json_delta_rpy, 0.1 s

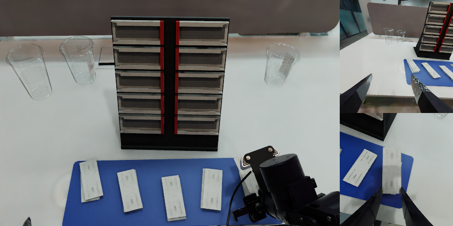R 333 -184 55, 59 7 -80, 29 -95 14, 38. L 240 309 126, 97 2 -23, 4 -100 5, 88. Camera 8 10 708, 64 0 -77, -1 -100 -1

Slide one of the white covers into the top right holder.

{"right": {"position": {"x": 9.9, "y": -3.2, "z": 12.1}, "rotation": {"roll": -2.0, "pitch": -2.6, "yaw": 2.7}, "grip": 0.31}}
